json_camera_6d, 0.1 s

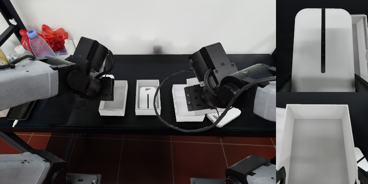R 208 12 526, 22 4 98, 96 -17 -21, 81. L -123 -1 577, 6 12 99, 100 1 -6, 63. Camera 519, -4 -65 -76
{"right": {"position": [0.208, 0.012, 0.526], "rotation": [-0.155, -0.985, 0.080, 0.964, -0.168, -0.205], "gripper": 0.081}, "left": {"position": [-0.123, -0.001, 0.577], "rotation": [0.019, -0.993, 0.119, 0.998, 0.012, -0.063], "gripper": 0.063}}

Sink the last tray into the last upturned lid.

{"right": {"position": [0.193, -0.003, 0.522], "rotation": [-0.157, -0.985, 0.067, 0.965, -0.167, -0.200], "gripper": 0.075}, "left": {"position": [-0.114, 0.006, 0.576], "rotation": [0.023, -0.973, 0.230, 0.999, 0.011, -0.051], "gripper": 0.057}}
